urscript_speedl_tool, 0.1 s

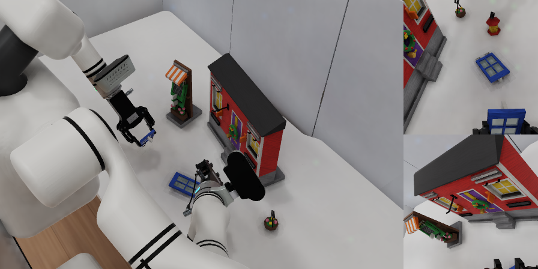R 23 829 655, 4 57 82, 54 68 -50, 22. L -149 901 831, 51 81 -28, -72 23 -66, 46. Camera 989, 0 73 68, 100 0 0

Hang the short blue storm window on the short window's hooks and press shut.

speedl(in_tool([-0.049, -0.051, 0.072, 0.57, -0.36, 0.15]), a=5) # right
rq_move(165) # right
speedl(in_tool([0.100, -0.001, 0.046, 0.23, 0.65, -0.12]), a=5) # left
rq_move(79) # left
